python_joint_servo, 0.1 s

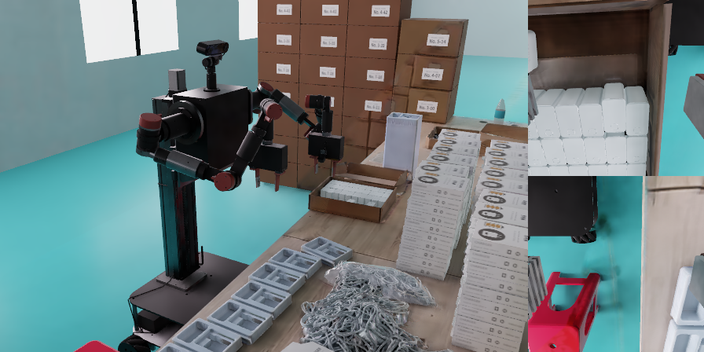R joints 165 -102 -109 -80 34 151 -45, 391 -148 207, 0 1 -100, 100 1 0, 70. L joints -147 -86 144 -99 -56 122 16, 462 207 163, 0 0 -100, -100 -1 0, 70. Torso joints 483. Base. Camera 1237 -1603 859, -48 81 -34, 86 51 0
right.servo_j([2.885, -1.773, -1.899, -1.393, 0.586, 2.631, -0.781])
right.gripper.move(0.070)
left.servo_j([-2.559, -1.496, 2.518, -1.720, -0.979, 2.128, 0.279])
left.gripper.move(0.070)
torso.move(0.483)
base.move(0.000, 0.000, 0.000)

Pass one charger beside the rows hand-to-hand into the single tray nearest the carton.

base.move(0.010, 0.003, -0.003)
